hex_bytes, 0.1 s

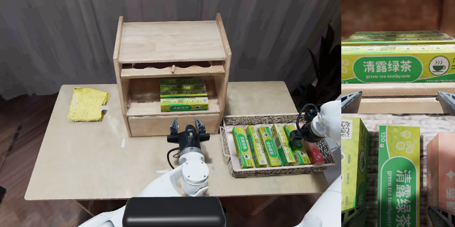R 543 848 468, -2 97 24, 100 0 8, 56. L 62 720 481, -4 21 98, 100 0 4, 70. Camera 910, 0 81 58, 100 0 0

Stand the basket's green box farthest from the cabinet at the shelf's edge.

7EF8028298008008004EE80080080080080080025C
